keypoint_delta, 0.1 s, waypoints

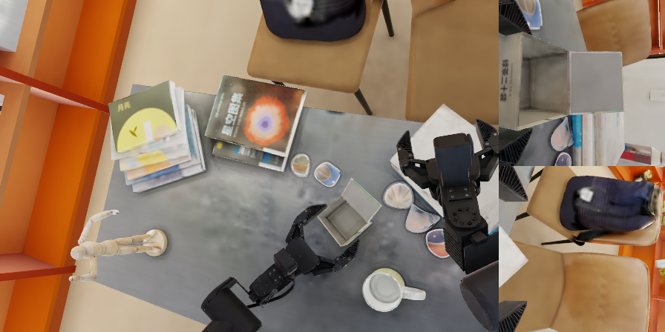R 17 823 184, -10 59 80, 99 3 10, 108. L -193 985 16, 70 35 62, 66 1 -75, 102. Camera 1022, -40 91 14, 91 40 0

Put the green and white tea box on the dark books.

L506504505497500504505501495
